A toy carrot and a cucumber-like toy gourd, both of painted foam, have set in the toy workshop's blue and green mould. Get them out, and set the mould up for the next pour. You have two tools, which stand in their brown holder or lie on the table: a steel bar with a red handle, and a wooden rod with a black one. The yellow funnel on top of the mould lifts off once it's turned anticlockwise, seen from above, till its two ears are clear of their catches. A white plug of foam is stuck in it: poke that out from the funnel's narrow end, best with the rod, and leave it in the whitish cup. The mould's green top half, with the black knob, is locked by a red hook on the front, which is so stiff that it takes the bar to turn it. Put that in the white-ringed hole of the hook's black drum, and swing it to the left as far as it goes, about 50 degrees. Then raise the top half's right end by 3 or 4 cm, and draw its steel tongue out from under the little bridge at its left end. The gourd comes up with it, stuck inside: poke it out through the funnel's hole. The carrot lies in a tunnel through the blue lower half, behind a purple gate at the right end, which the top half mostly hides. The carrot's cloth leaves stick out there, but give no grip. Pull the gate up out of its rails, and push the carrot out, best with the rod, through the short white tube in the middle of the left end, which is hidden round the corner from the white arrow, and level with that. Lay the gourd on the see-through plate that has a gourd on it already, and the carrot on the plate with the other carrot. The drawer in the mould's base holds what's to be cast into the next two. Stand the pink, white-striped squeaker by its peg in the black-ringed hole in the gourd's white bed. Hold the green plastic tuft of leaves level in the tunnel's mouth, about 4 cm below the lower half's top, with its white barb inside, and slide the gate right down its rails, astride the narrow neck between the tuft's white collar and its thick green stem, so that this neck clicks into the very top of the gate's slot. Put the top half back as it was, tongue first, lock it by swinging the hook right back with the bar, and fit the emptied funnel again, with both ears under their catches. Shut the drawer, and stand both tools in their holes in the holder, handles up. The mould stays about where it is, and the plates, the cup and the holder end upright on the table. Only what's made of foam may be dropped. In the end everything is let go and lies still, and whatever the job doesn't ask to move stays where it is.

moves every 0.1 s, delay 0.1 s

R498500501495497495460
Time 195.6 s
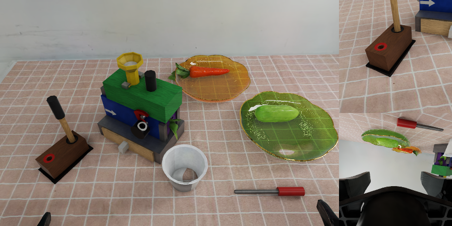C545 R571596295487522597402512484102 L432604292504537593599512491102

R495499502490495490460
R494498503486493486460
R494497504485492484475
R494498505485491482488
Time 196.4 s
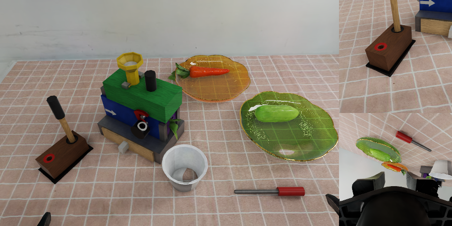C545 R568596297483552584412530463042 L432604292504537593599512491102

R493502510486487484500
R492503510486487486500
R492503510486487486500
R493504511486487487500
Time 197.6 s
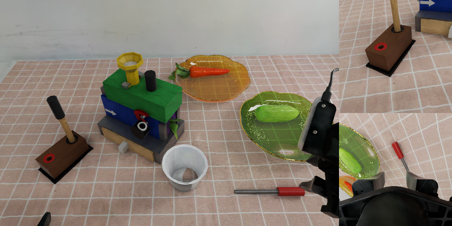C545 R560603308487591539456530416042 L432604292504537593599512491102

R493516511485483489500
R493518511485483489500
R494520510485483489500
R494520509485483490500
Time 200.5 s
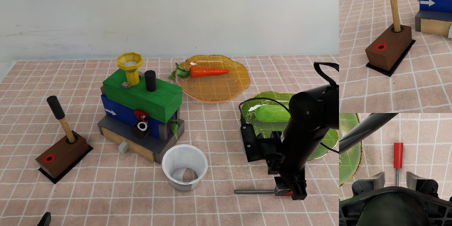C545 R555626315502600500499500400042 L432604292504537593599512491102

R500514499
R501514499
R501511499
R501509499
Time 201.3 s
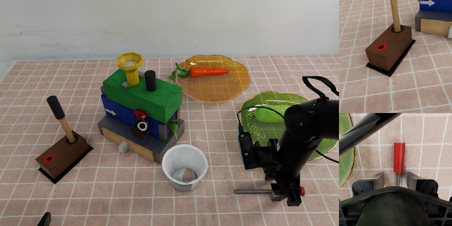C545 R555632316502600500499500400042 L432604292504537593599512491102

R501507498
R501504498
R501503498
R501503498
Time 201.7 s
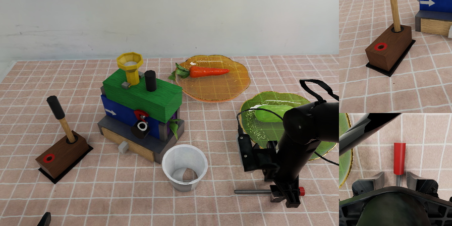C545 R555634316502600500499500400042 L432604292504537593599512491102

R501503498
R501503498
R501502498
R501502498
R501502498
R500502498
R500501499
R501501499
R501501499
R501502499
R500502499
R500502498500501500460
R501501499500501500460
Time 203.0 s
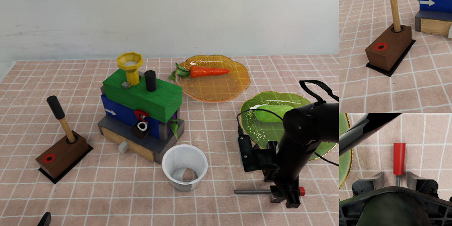C545 R555634315502600500499500400034 L432604292504537593599512491102

R501501499500501500474
R501502499500501500492
R500502499500501500492
R500502499500501500492
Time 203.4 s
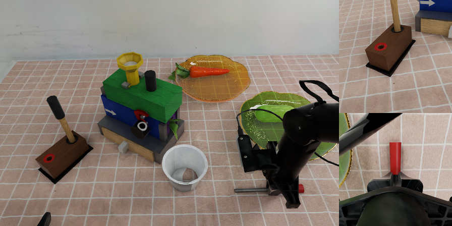C545 R555634315502600500499501400009 L432604292504537593599512491102

hold
R501502499
R501502499
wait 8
R500488499 L506481509504501495460
R500476499 L512462518508502490460
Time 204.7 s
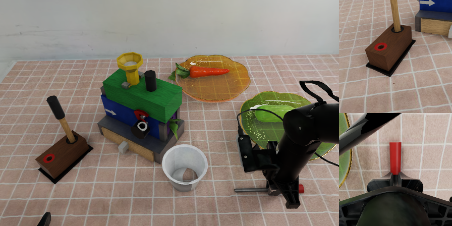C545 R555634315502600501499501400009 L432604292504538593599511491094

R497466502500503502492 L517445527512504486460
R492458507502507503492 L521437532514504483474
R487464512503512505492 L521444531513504484487
R484473514504515506492 L519451529511504485500
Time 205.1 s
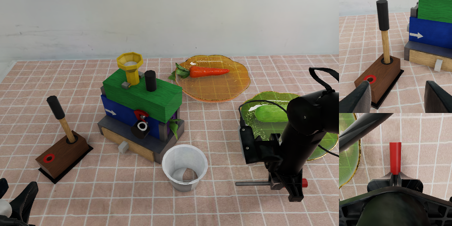C545 R554627316501600501495502400009 L437589300512528595599501488043

R482481513504515507492 L518459526509503486500
R482483513503516508492 L518461526509503486500
R480483514503516508492 L520462526509504485500
R480483514503516508492 L520463526509504485500
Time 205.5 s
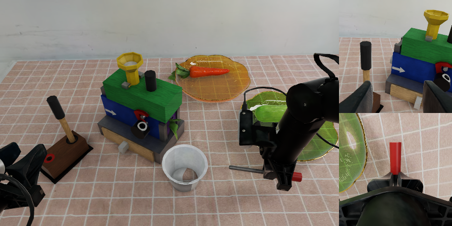C545 R550622320497600505479504402009 L443578309519518597598489483042

R480483514503516508492 L521464526509505485500
R480484514503516508492 L523465527509505485500
R480484515503515509492 L524465526509506486500
R479483516503515509492 L527467527509507486500
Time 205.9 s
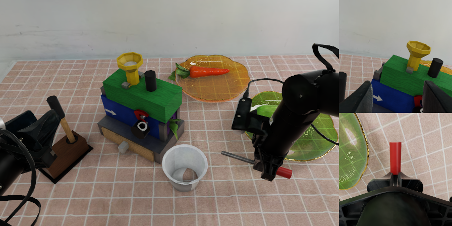C545 R545620324492599508462505408009 L450568318525507597594475477042

R479482517503516510492 L529470527508508485500
R479482516503515509492 L529473525508508486500
R478481516503516510492 L530476525508508486500
R477480517502516511492 L532477526508508485500
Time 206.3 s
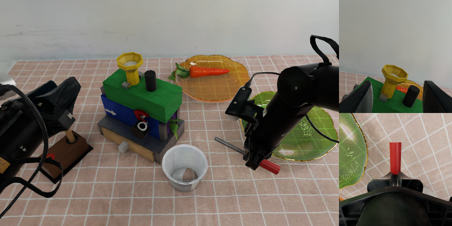C545 R540617328486598512447503415009 L458561327532497595588463469042

R480480516502515510492 L530480523507508486500
R478478516502516511492 L529483524506507488500
R475476517502519513492 L528483526506506489500
R472474519502521514492 L521487518505505492500
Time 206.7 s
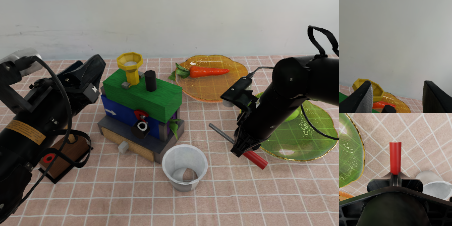C545 R535614332480597516433498426009 L468557336538488592580454461042

R471473520501521515492 L511491508503503495500
R471472519501521516492 L505493501502502497500
R471471518500521516492 L504494500
R471470517500520517492 L504494500
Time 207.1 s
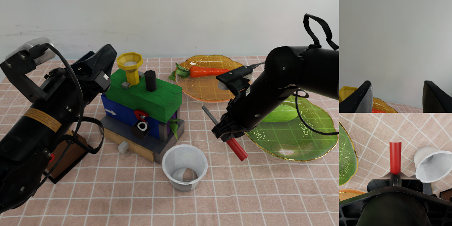C545 R527609337472594521418488444009 L471556339540485591577451458042

R472469517499520517492 L503495500
R472469516499520517492 L503495500
R472468516498520517492 L503495500
R472467515498519518492 L503495500
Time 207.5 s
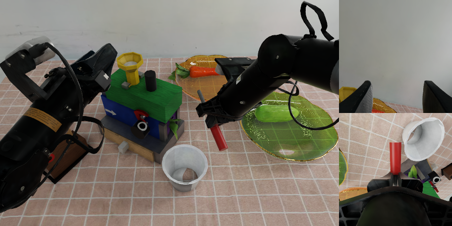C545 R520603342464590526410474464009 L471556339540485590576451458042

R472466514498518518492 L503495500
R473465513497518519492 L503495500
R473465513497518519492 L503495500
R473464512496517519492 L503495500
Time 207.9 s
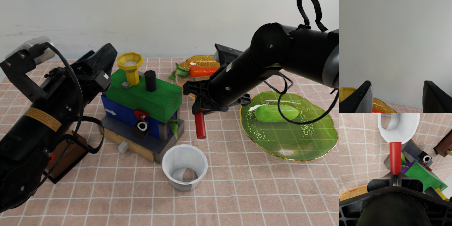C545 R512597346456584531410458486009 L471556340540484590576451458042

R474464512496517519492 L502496500
R474463510495516520492 L502498500
R474462509495516520492
R475461509494516520492
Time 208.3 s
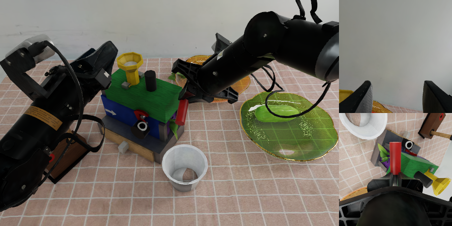C545 R505590349448578535418443507009 L471555340540483590576451457042

R475461508494515520492
R476460507493515521492
R476460506493514521492
R477459506492513521492
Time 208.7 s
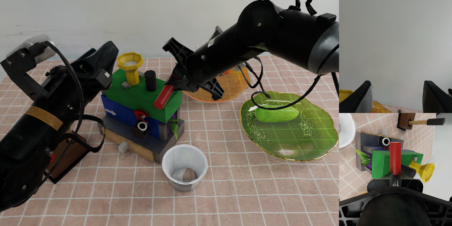C545 R498582351441571538433430527009 L472555340540483590576451457042

R477459505492513521492
R478459503492512521492
R479459502492512521492
R484466501495508515492
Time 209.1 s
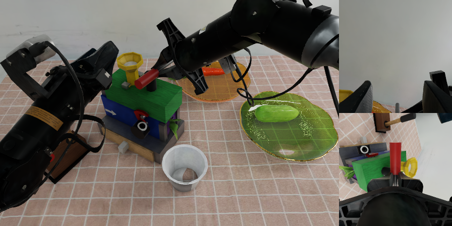C545 R491575353434563540453423544009 L472555340540483590575451457042

R486467501495507514492
R487468500495506514492
R487468500495506514492
R491472500498504511492
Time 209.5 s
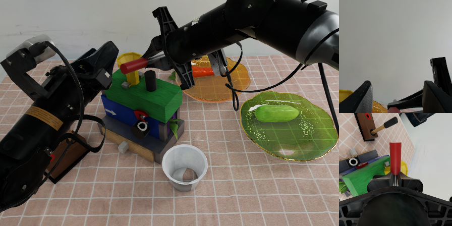C545 R487570354430558541468423554009 L472555340540483590575451457042

R492473499499503510492
R492474499499502509492
R492473499499503509492
R492473499499503509492
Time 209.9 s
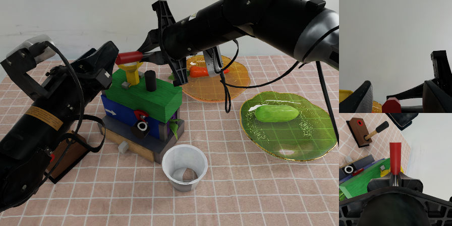C545 R485567354428555542476423559009 L472555340540483590575451457042

R493473499499503509492
R492473498499502509492
R494475498500501508492
R496478498501501506492
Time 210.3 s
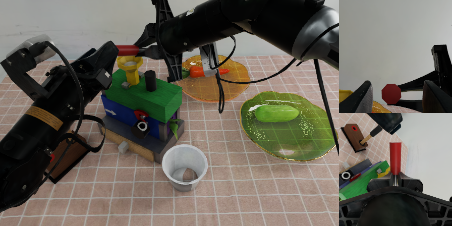C545 R483565354426552543483424563009 L472555340540483590575451457042

R497480498502500505492
R497480498502500504492
R498481498503499504492
R498481498503499504492
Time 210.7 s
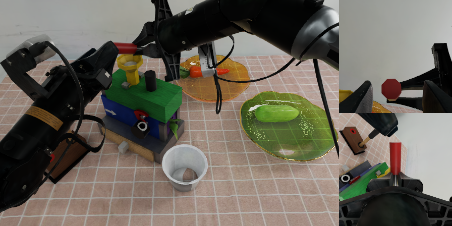C545 R483564354426552543485425564009 L472555340540483590575451457042

R498482498503499503492
R498482498503499503492
R498482498503499503492
R498482498503499503492
R498482498503499503492
R498481498503499503492
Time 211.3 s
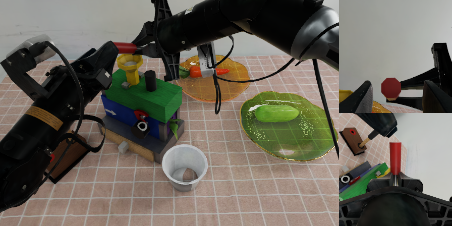C545 R482564354426551543486425565009 L472555340540483590575451457042

R499484497503499503492
R499490497
R500492497
R500492498
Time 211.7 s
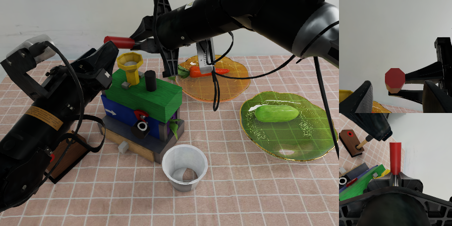C545 R482561354424549543487424564009 L472555340540483590575451457042

R500493498
R500493497
R501493498
R501493498
R501493498
R500493498
R501493498
R501493498
R501493498
R501494498
R500494498
R500494498
R501494498
R501494498
R501494498
R501494498
R501494498
R500495498
R501494498
R500495498
R500497499
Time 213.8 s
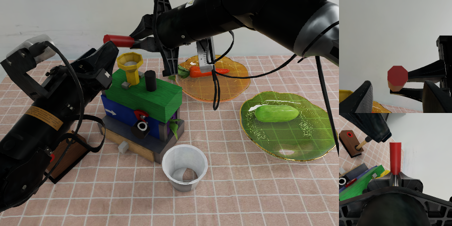C545 R482560354424548543487423563009 L472555340540483590575451457042

R500497499
R500497499
R500497499
R500497499
R500497499
R500497499
R500498499
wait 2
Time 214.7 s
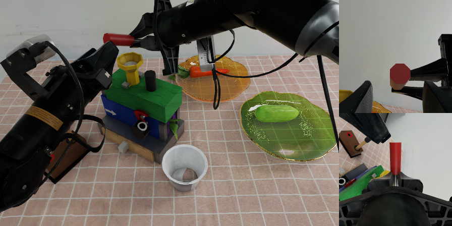C545 R482559354424548544487423562009 L472555340540483590575451457042

hold
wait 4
L502498505500499501500
L505497511501498501500
L504498509
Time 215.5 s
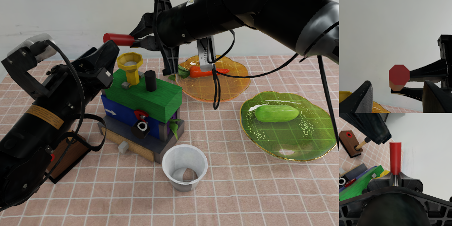C545 R482560354424548544487423562009 L473554340541482590576451456042

L503499510
L502498510
L503497510500498500500
L501499507
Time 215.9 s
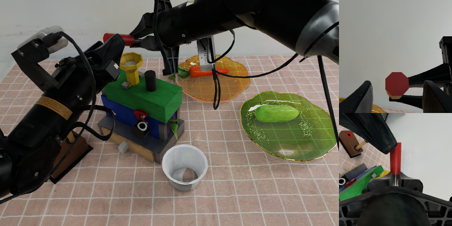C545 R482560354424548544487423562009 L474553344540482590576452456042

L501500507
L501500507
L502500508500498500500
L503500508
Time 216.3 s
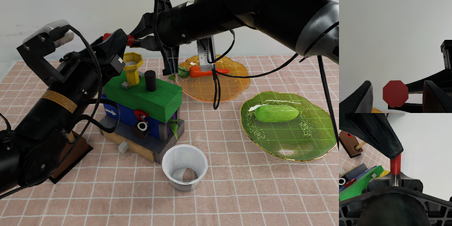C545 R482560354424548544487423562009 L475553346539481590577453457042

L501501507
L499499504
L498499502
L498499501
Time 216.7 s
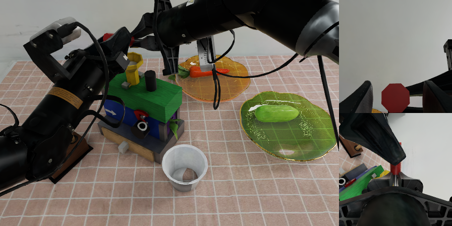C545 R482560354424548544487423562009 L476553347539482590577453457042

L498500501
L498500501
L498500501
L498500501
L498500501
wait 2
L499501500499499501460
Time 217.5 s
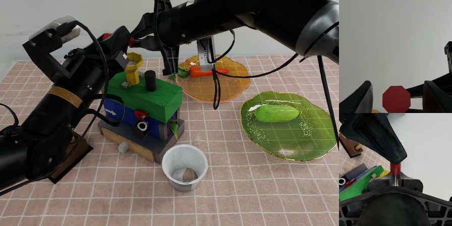C545 R482560354424548544487423562009 L476553348538481591577453458042

L500501500499500501460
L500501500499500501474
L501501499499500500482
L501501499500500500482
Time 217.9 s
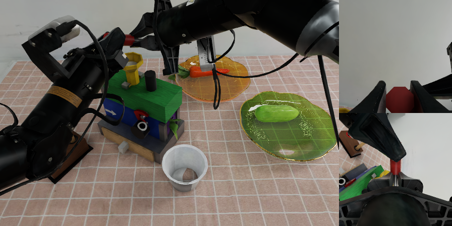C545 R482559354424548544487423562009 L475553348537482591578453459019

L501501499500501501482
hold
hold
hold
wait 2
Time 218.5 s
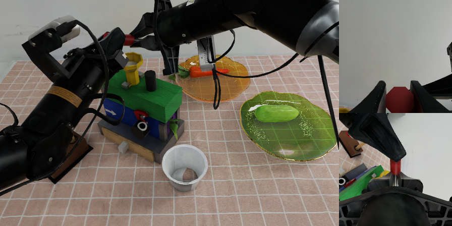C545 R482559354424548544487423562009 L475553348537482591578453459019

hold
hold
R500500500499500499534
R500500500499500499534
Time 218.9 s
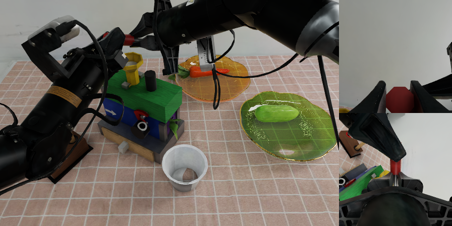C545 R482559354424548544487423562013 L475553348538482591578453458019

R500500500499500500524
R501504500499500499505
R501505500
R500505499
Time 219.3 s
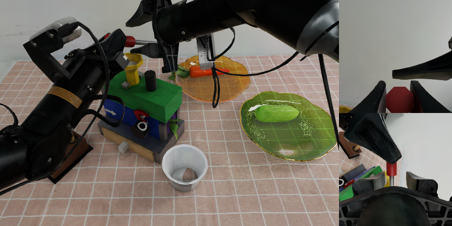C545 R482558354423547544488422562041 L476553348538482591578454458019

R500505499
R507501495
R513498493
R515495491
R513497494
R511499495
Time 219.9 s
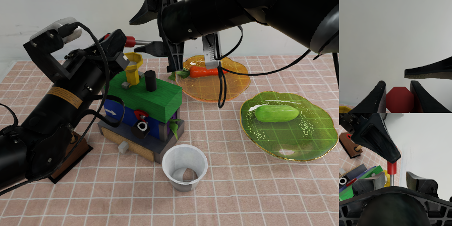C545 R484556352423546545489422562041 L476553348538482591578454458019

R510502496
R510503496
R511502496
R510501496
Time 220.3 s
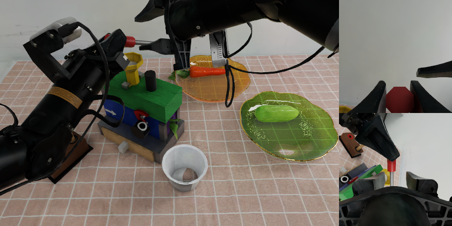C545 R487554351423546545489422562041 L476553348538482591578454458019

R510501495
R509502496
R507503497
R504505499
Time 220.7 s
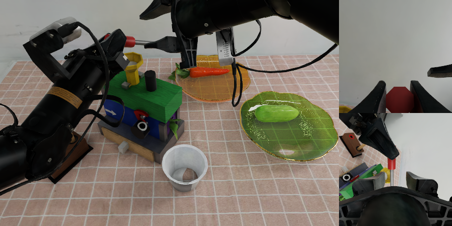C545 R489553349423546545489422561041 L476553348538482591578454458019

R503506499
R503506499
R503506500
R503505500
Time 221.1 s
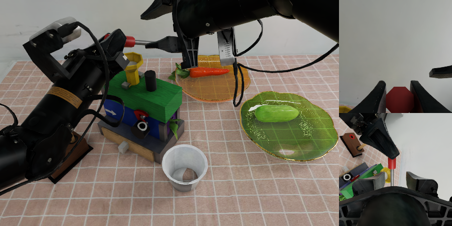C545 R489553349423546545489422562041 L476553348538482591578454458019

R503505500
R502505500
R502505500
R502505500
R502505500
R502505500
R502505500
R512508495503499492500 L507492495496501506490
R522510491508499486500 L514485491493503513490
R530511488512498482500 L516481486491505519490
R533511488514498480500 L515482484491506522490
R534511489514498479500 L513489483491506523490
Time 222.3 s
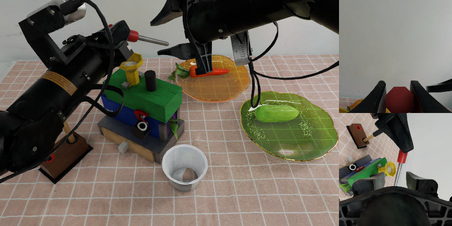C545 R496554345429552547478419555041 L479547344542492590582460458019

R535511490515498479500 L512494484491505525490
R535511490515498479500 L511501487492505525490
R534511490515497479500 L511504489492505525490
R534510490514497479500 L510508491492505524490
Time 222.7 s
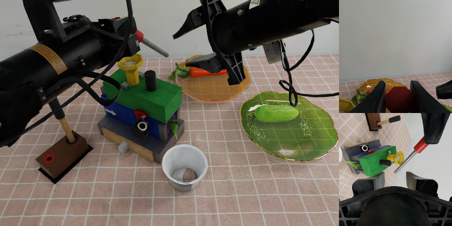C545 R506557340439558553459419541041 L483544339548512587587478455019

R534509490514497479500 L510510493493506525490
R534508490514497479500 L509512494493506525490
R534508489514496479500 L509515496493506525490
R534508489514496479500 L509518496492506524490
